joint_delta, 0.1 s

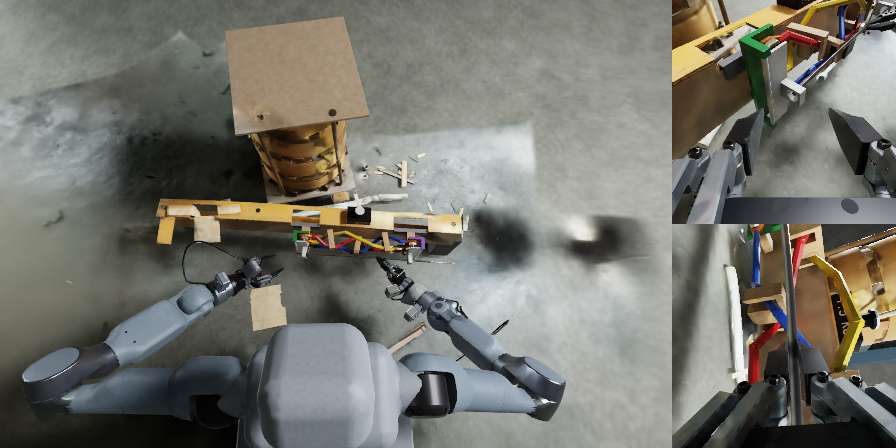R joints -73 24 -12 97 -40 12 32, 400 -200 286, 74 64 -19, 26 -3 96, 9. L joints 38 -1 40 -120 -55 -10 10, 371 162 365, 51 -71 -48, -81 -59 0, 54. Camera 57 -22 1546, 36 -2 -93, -2 -100 1

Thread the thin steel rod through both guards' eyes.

R510525494526488465462491 L500500500500500500500501
